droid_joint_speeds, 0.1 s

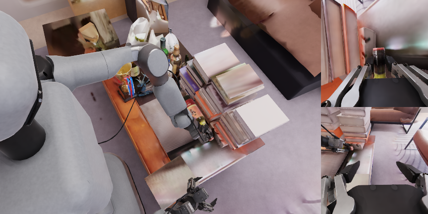R joints -93 74 28 115 13 -25 0, 421 -204 175, 81 13 -57, 15 -99 0, 100. L joints 167 84 -59 -63 -67 7 -18, 600 36 31, 57 -23 -79, -81 -6 -58, 28. Camera 185 -212 1099, 19 44 -88, 92 -40 0

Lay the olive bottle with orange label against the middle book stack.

[0.00, 0.00, 0.00, 0.00, 0.00, 0.00, 0.00, 0.00, -0.03, -0.01, 0.00, -0.04, 0.00, 0.00, -0.01, 0.53]
